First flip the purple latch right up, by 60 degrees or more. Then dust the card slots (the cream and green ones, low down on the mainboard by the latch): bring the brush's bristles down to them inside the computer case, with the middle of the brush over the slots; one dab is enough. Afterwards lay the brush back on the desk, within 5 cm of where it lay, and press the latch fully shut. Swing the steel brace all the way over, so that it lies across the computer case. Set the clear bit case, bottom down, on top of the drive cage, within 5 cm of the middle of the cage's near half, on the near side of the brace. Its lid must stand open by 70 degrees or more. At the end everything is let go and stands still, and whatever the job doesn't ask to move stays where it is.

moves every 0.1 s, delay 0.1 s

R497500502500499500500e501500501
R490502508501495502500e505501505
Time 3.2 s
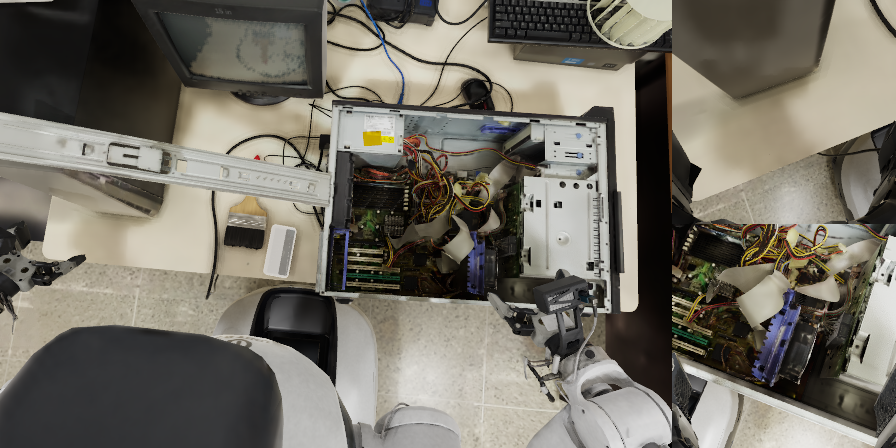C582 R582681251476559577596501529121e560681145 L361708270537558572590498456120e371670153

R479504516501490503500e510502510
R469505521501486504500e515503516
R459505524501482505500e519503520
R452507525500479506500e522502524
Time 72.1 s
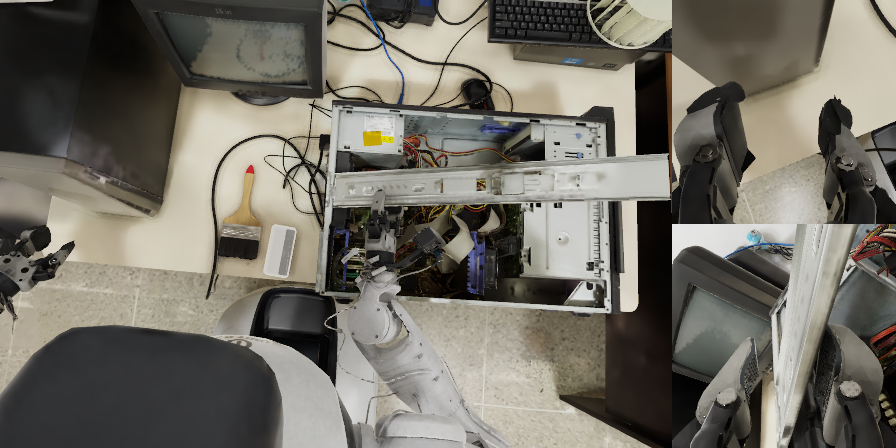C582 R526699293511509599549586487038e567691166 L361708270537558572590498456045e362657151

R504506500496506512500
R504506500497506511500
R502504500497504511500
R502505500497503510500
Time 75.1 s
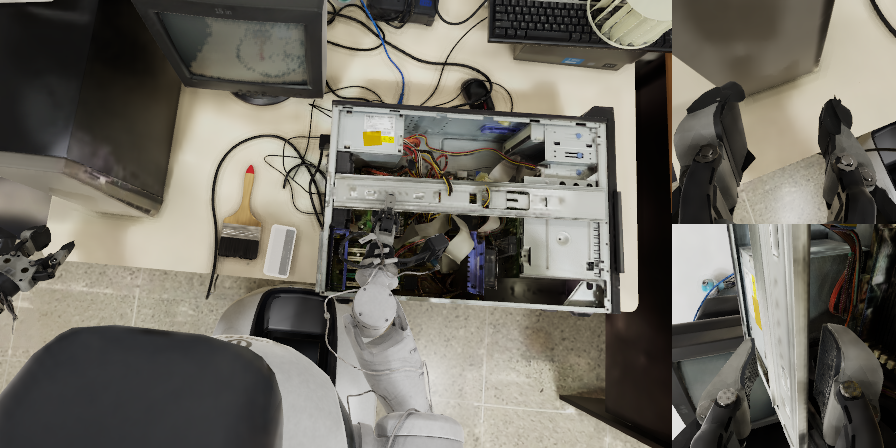C582 R530711292521538590496592462037e546699161 L361708270537558572590498456045e362657151

R496494486
R496494486
R496494487
R497496491
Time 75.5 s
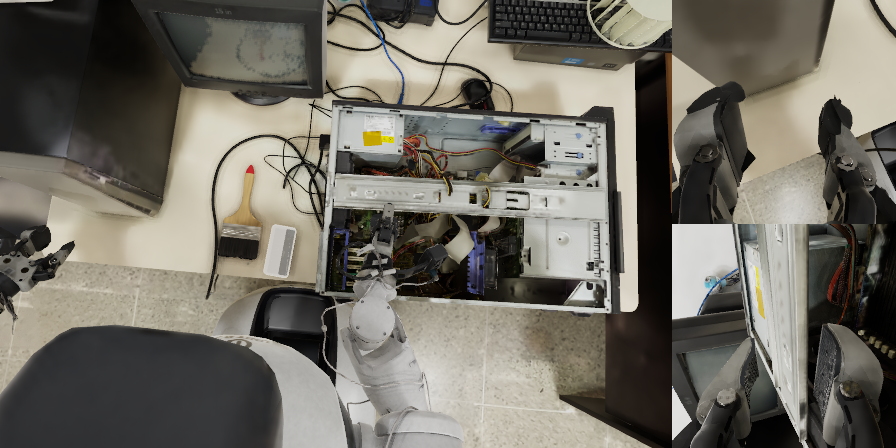C582 R529709286521538590496592462037e546696157 L361708270537558572590498456045e362657151

R495483495507500499500
R493468498514500499500
R484459501516499499533
R479454504517499499533
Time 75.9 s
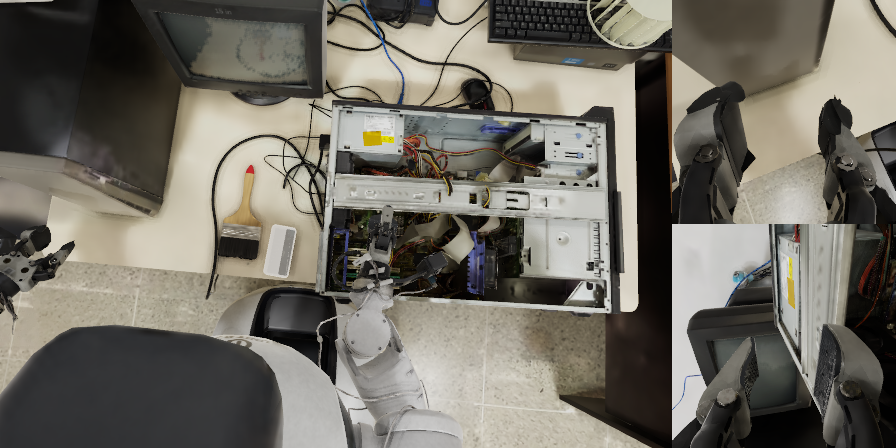C582 R526699285522525594497597475043e547695155 L361708270537558572590498456045e362657151

R472451509518499500536e485512513
R470451512517499500519e478516520
R480472508509499501510
R493491503
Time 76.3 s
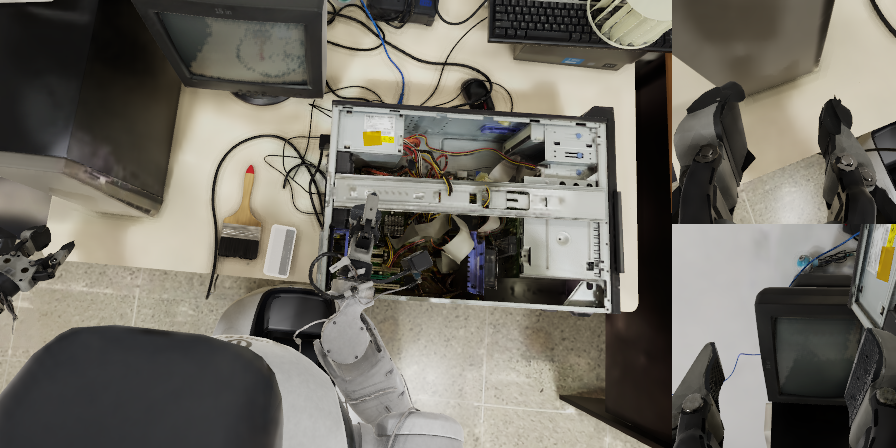C582 R517681288522503598498600498083e543698159 L361708270537558572590498456045e362657151

hold
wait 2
R498498501501500499500e501501502
R493491505505498497500e504503508
R486481510511496494500e509505517
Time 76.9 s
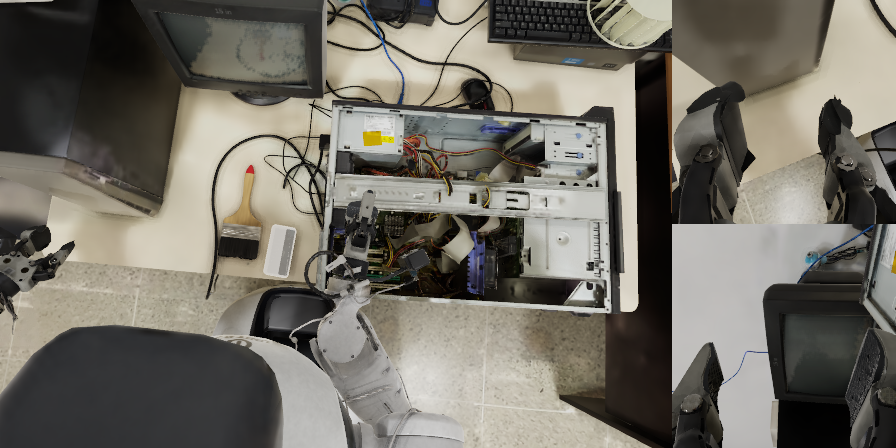C582 R515679289521500598498600500084e543700162 L361708270537558572590498456045e362657151

R479471514516493491500e513507526
R472464516520491488500e517507534
R466458514524490485500e520505542
R459456511527487482500e523502547
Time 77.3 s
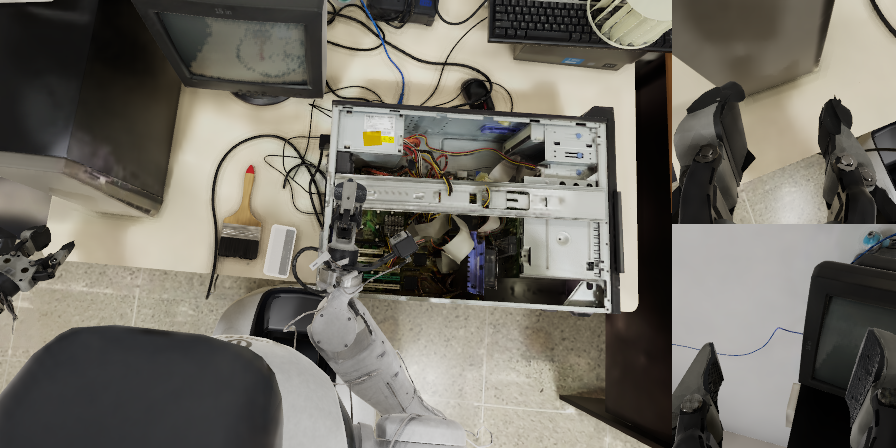C582 R506666294510473596511596526084e548702173 L361708270537558572590498456045e362657151

R453458506529485479500e526498551
R450463501530485476500e527492554
R449472496531484472500e528486556
R452483494531484469500e529479554
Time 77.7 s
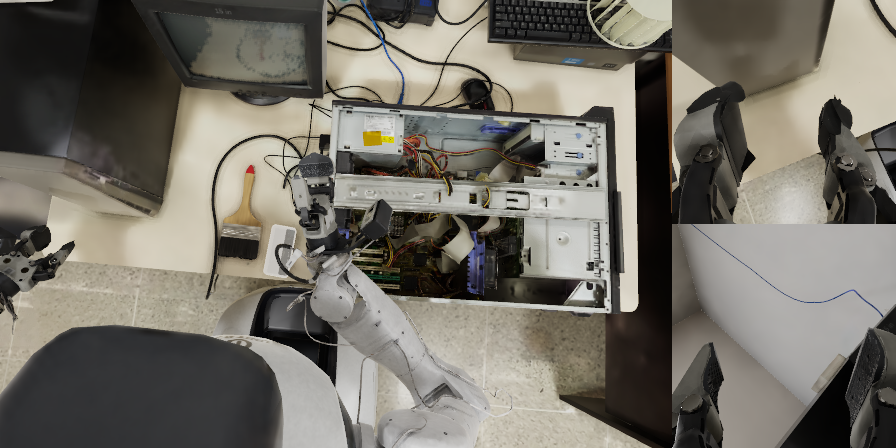C582 R486649295476437574527569567084e558700193 L361708270537558572590498456045e362657151

R458498494529485467500e528473551
R467510496527486466500e527468547
R479522502524488465500e526465541
R491530508522490464500e524462534
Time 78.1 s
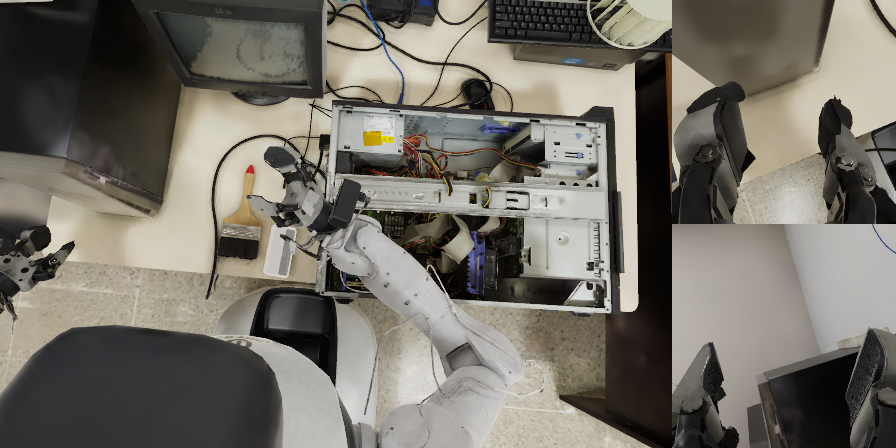C582 R469650291432436536529521593084e569689212 L361708270537558572590498456045e362657151

R504534514519492464500e522462528
R516533519515495467500e520463521
R525530523512498470500e518465516
R529526522509499474500e515469511
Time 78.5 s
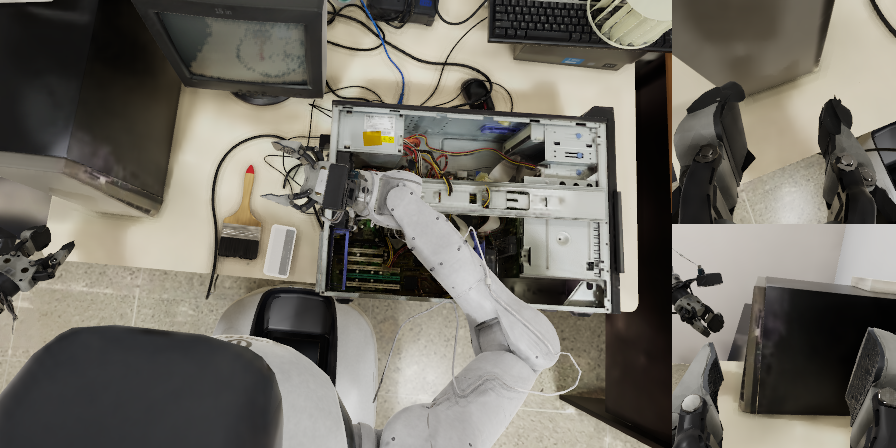C582 R471664296405471514519484597084e577675223 L361708270537558572590498456045e362657151

R530519520507500479500e511475507
R525514516505501484500e508482504
R516508510503501491500e505489502
R506503503501500497500e502496501
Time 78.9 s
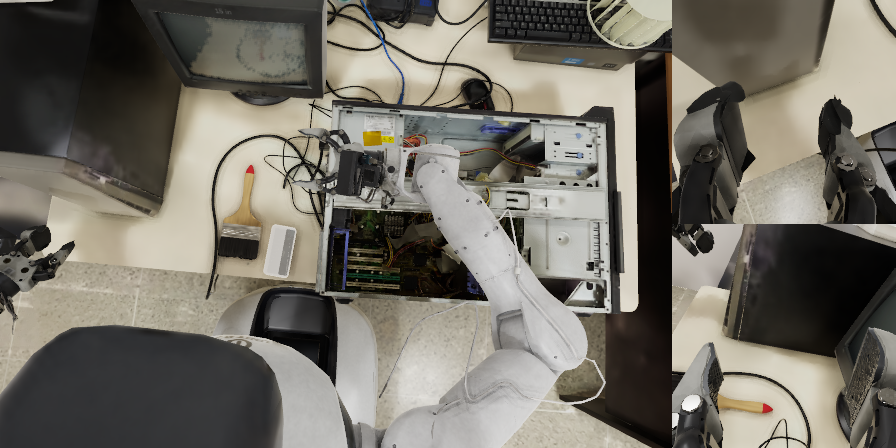C582 R481672303401496512513471595084e582666226 L361708270537558572590498456045e362657151

hold
hold
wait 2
R496503498500499499500e499500502
R484508494500496497500e494500508
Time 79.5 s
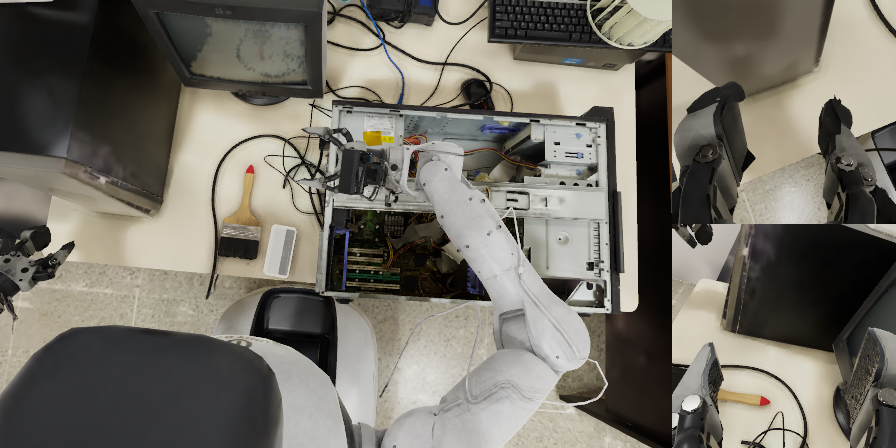C582 R482672303401498512512471595084e582665227 L361708270537558572590498456045e362657151

R468515486500491495500e488500517
R453523476501486493500e481500524
R443530467502483491500e476498530
R438536458503480488500e470494535
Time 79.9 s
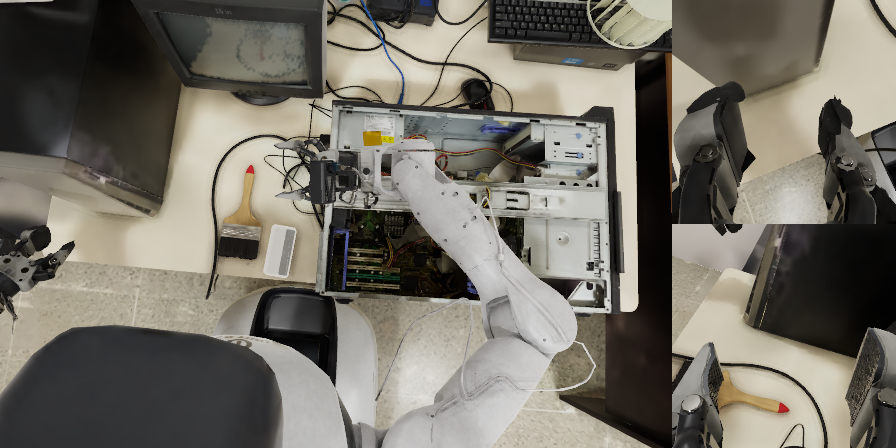C582 R468680296400507498496469595084e576665234 L361708270537558572590498456045e362657151

R439543450505477484500e464489538
R446550444508474481500e459484539
R458557442511472478500e455479537
R474562445513472476500e453474534
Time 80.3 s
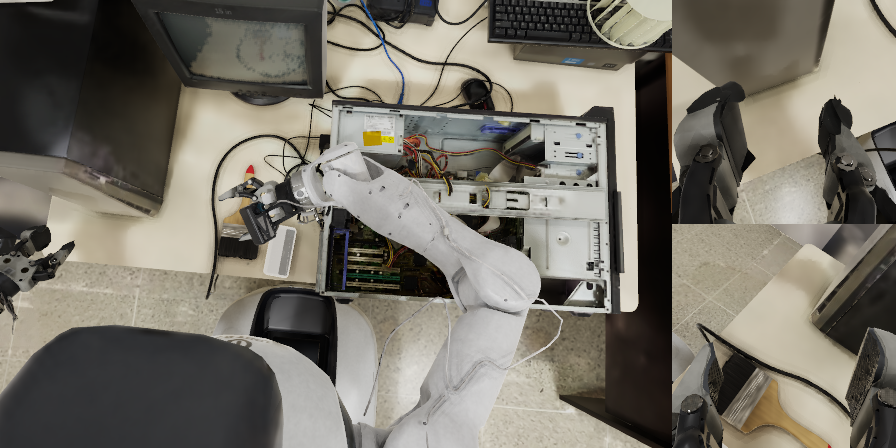C582 R445700275411532467457467584084e561660248 L361708270537558572590498456045e362657151

R491566453515473474500e451470529
R510566466517474472500e451468524
R525562481519475472500e452467518
R536554497519477473500e455468512
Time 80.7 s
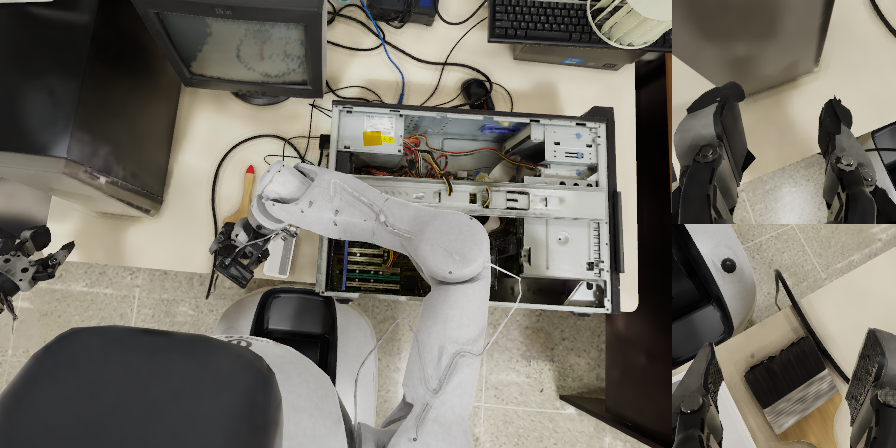C582 R444727257447569450418476553084e542649259 L361708270537558572590498456045e362657151

R542545510518480475500e459470507
R542533519517483478500e464473504
R538522522515486482500e471478501
R530513520512489487500e479483499
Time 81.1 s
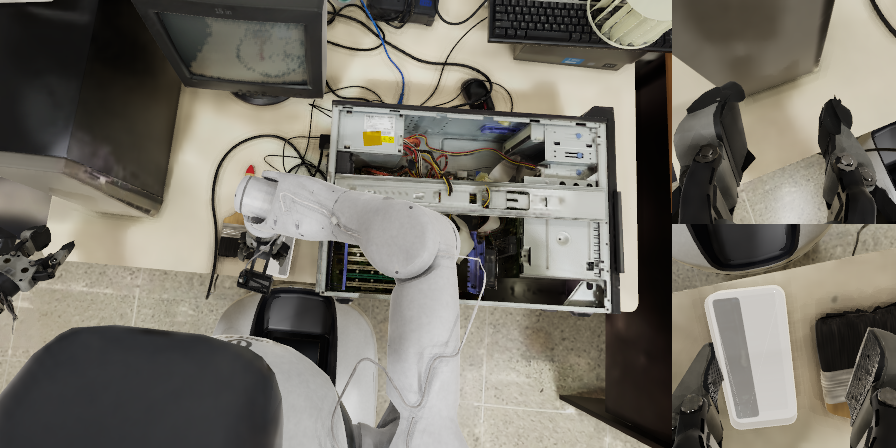C582 R460744261487591461403497524084e527638262 L361708270537558572590498456045e362657151

R519506514507494492500e487490499
R507502507503498497500e494496500
R501501502
hold
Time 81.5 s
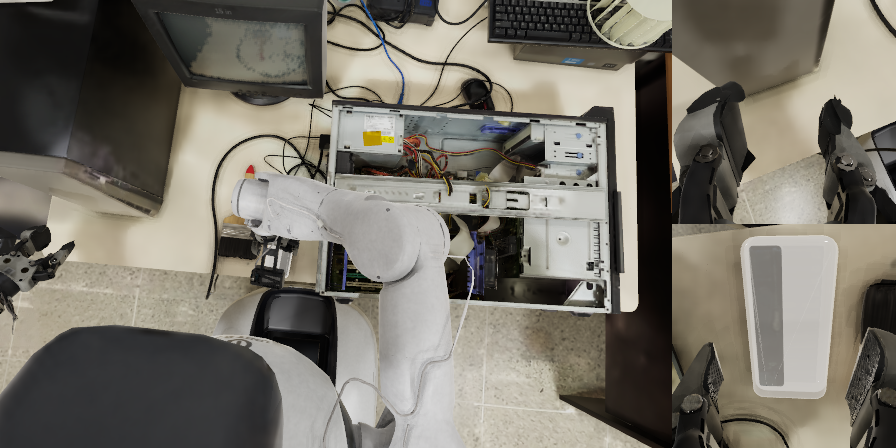C582 R467746266499595469401505517084e522634262 L361708270537558572590498456045e362657151

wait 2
R499502499500500500493
R500503499500500500493
R500504499500500500495e488493499
R500504500e485492498
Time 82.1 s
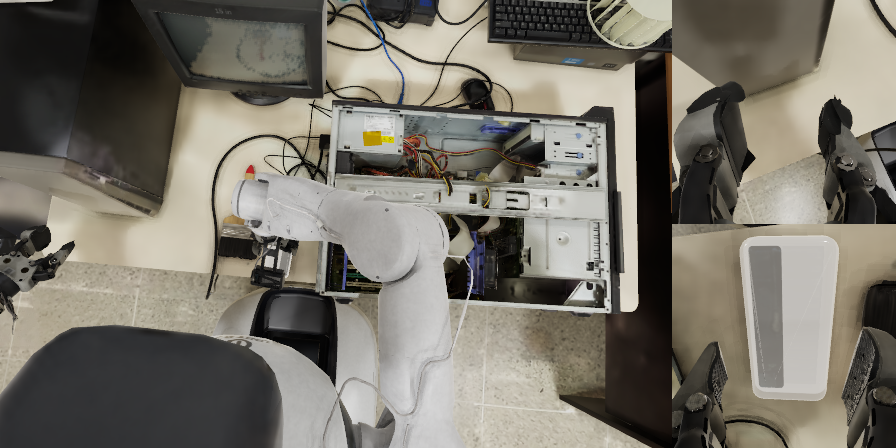C582 R466747265499595469402504517078e521634262 L361708270537558572590498456045e362657151

R503504502
R502504501
R500504500
R500504499e492498499
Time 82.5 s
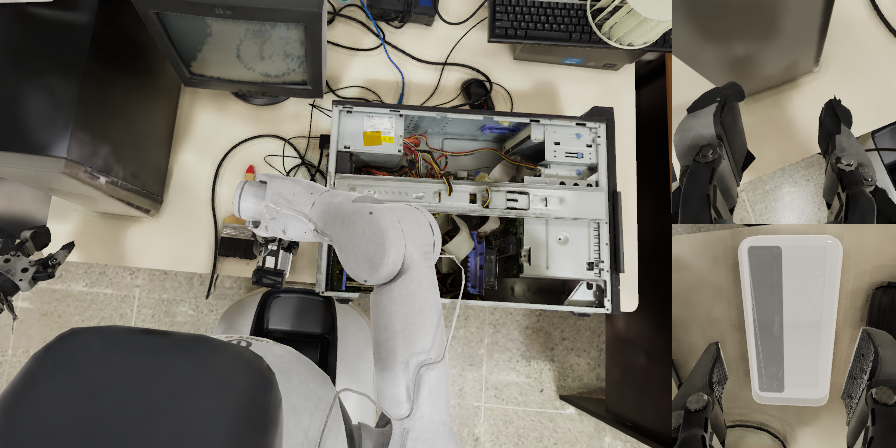C582 R467749266499595469402505517078e518632262 L361708270537558572590498456045e362657151

R500505499e491497499
R502504501
R501503501
R500504499
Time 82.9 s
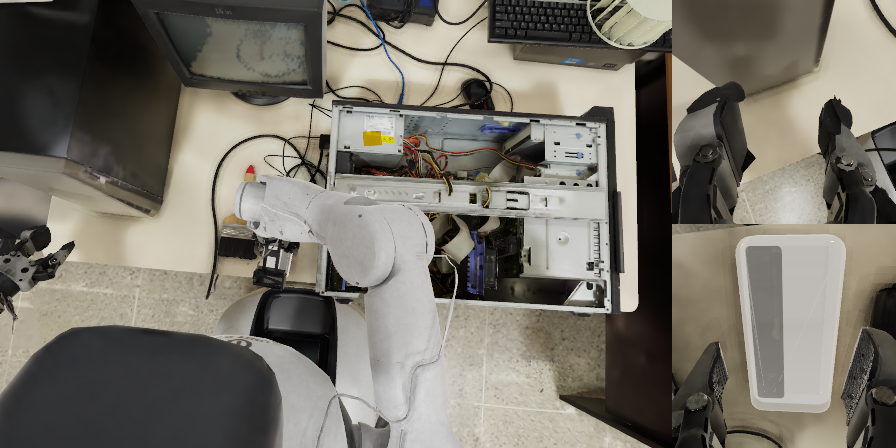C582 R467750266499595469402505517078e516632261 L361708270537558572590498456045e362657151

R499504499
R500505500
R500505500
R500504499
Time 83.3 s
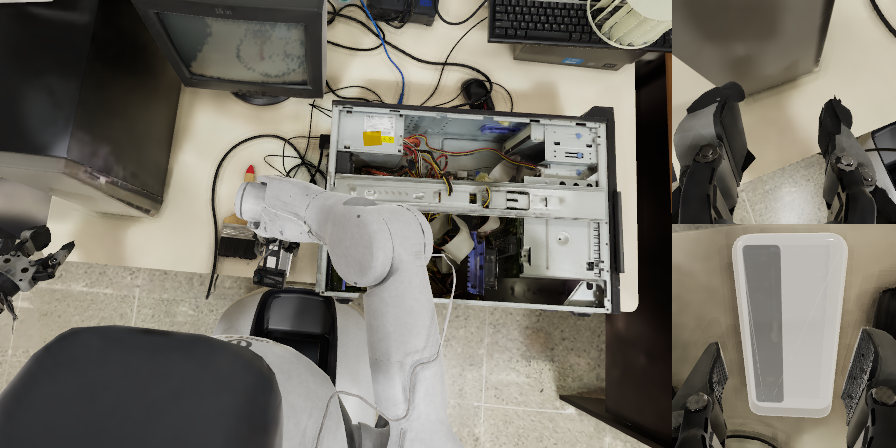C582 R467752266499595469402505517078e515633261 L361708270537558572590498456045e362657151

R499504499
R499504499
R500505499
R500505500
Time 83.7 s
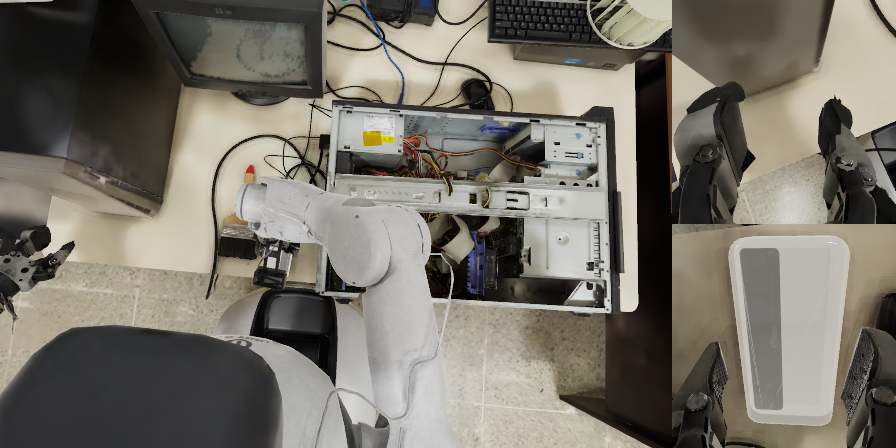C582 R467753266499595469402505517078e515634261 L361708270537558572590498456045e362657151

R500505500
R500504500
R500504499
R499504499
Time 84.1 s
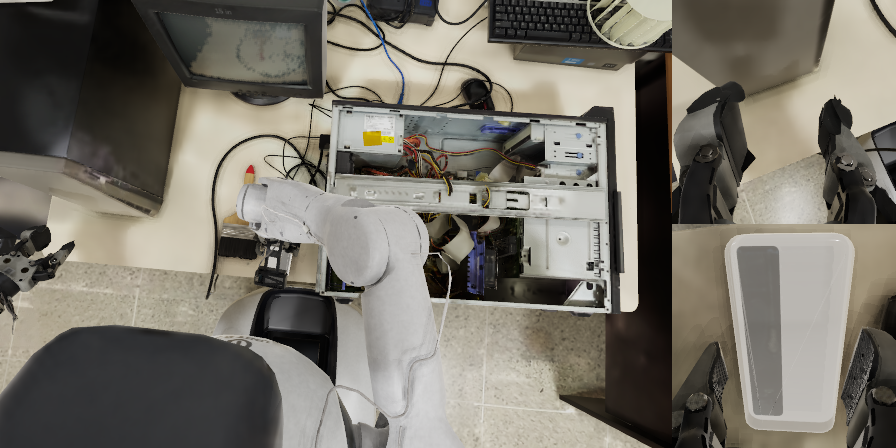C582 R467755266499595469402505517078e515636261 L361708270537558572590498456045e362657151

R499503499
R500503500
R500504500
R500503499
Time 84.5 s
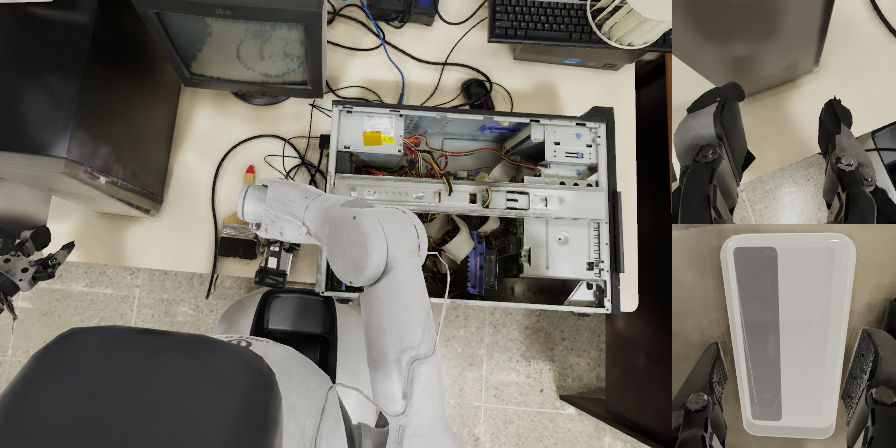C582 R467756266499595469402505517078e514637261 L361708270537558572590498456045e362657151

R500503499
R500504500
R500503499
R500500500
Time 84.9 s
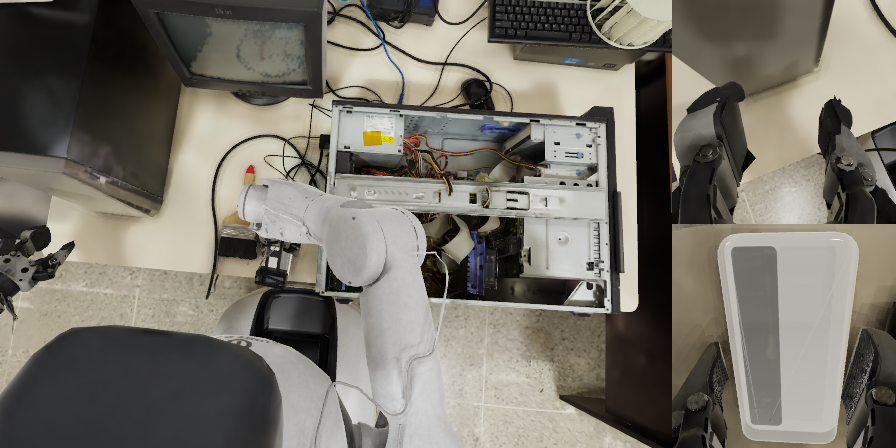C582 R467757266499595469402505517077e514637261 L361708270537558572590498456045e362657151

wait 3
R500499500
R500498500
R500498500500500500473
R500499500500500500473
R500499500500501500482
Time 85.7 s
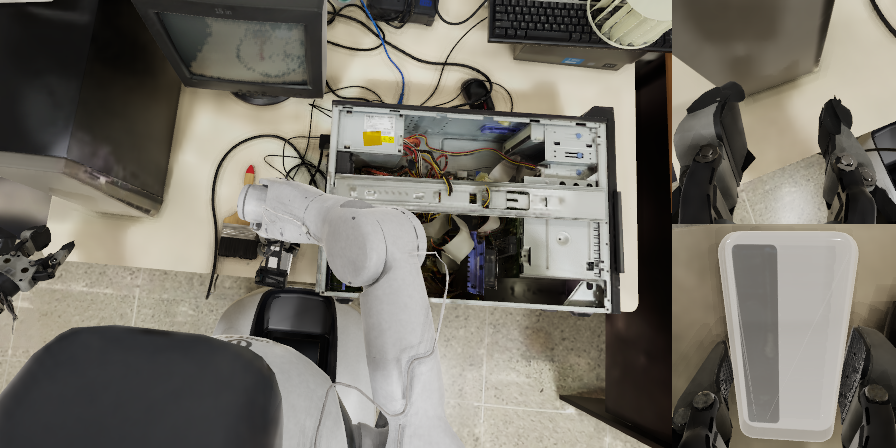C582 R467757266499595469401505516069e514637261 L361708270537558572590498456045e362657151

R500499500500501500482
R500500500500500500482
R500495500
R500490500
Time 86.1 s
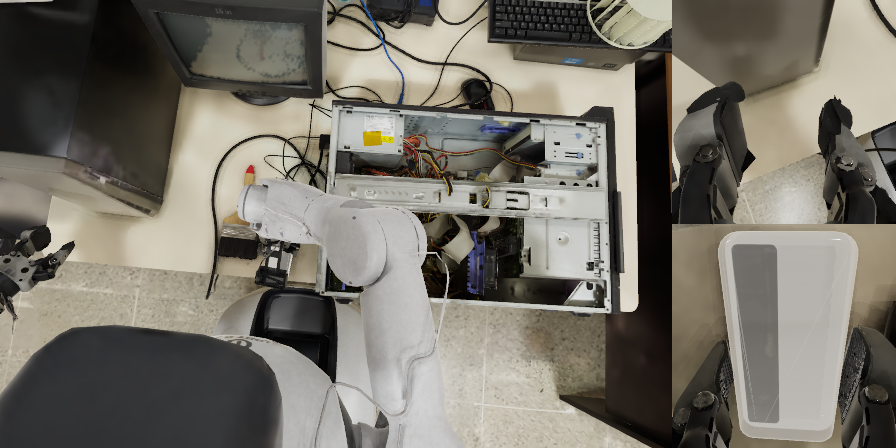C582 R467756266499595469402505517069e514636261 L361708270537558572590498456045e362657151

R499475500
R500464501
R499475502
R500491502
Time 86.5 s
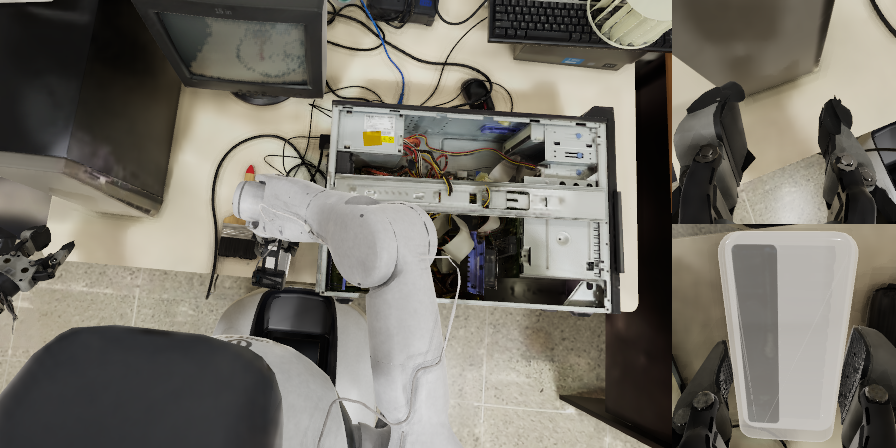C582 R467747266499595469401505517069e516630261 L361708270537558572590498456045e362657151

hold
hold
hold
R500498502e501498500
R501494507501499502490e502493499
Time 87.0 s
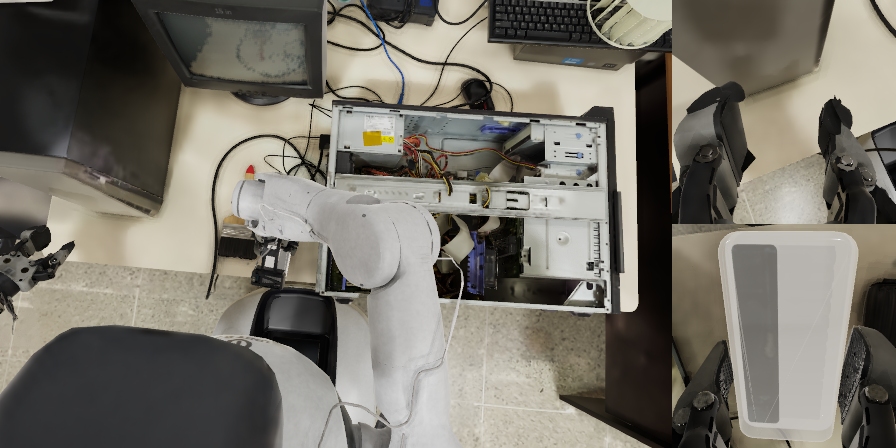C582 R467746266499595469401505517069e517628261 L361708270537558572590498456045e362657151

R502487514504497504490e503484498
R506480522506496504490e505476497
R507473526507494505490e506470495
R509466529509493506490e507463491
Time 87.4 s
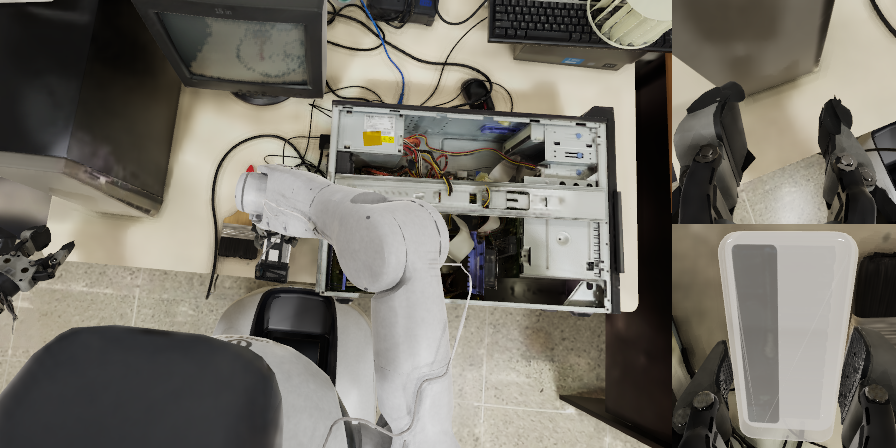C582 R468740272495597474401498512069e518621260 L361708270537558572590498456045e362657151

R512459529510491506490e508457487
R514451528510489506490e509453482
R516445525510488507490e509450477
R519440520510486506490e509448471
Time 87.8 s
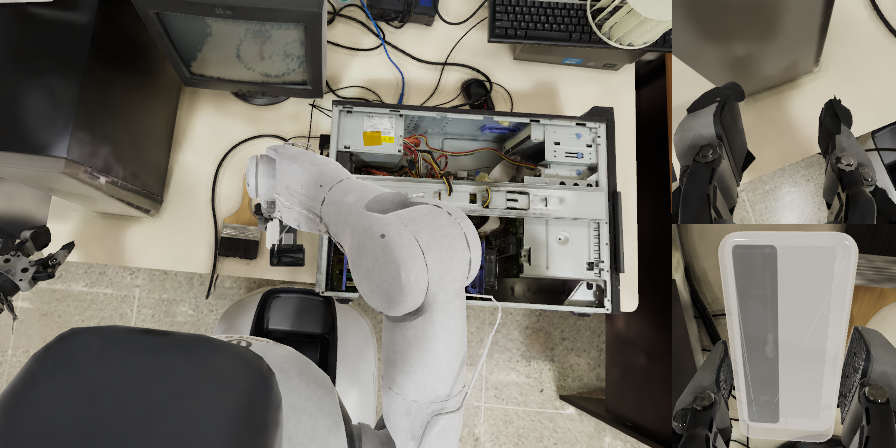C582 R471723282487598485401487496069e521604254 L361708270537558572590498456045e362657151

R523437513509485504490e509449465
R525435506509484504490e508450458
R527434498508483503490e508452452
R531435490507482501490e508456446
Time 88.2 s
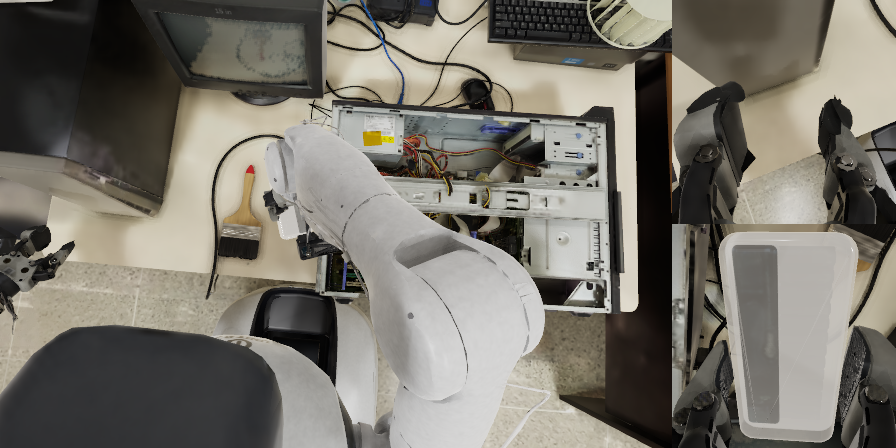C582 R480697285482598493406481470069e525584239 L361708270537558572590498456045e362657151

R532437482507482500490e508461441
R533440475507482498490e507467437
R534445469506482497490e506473435
R534451465504483497490e506480435
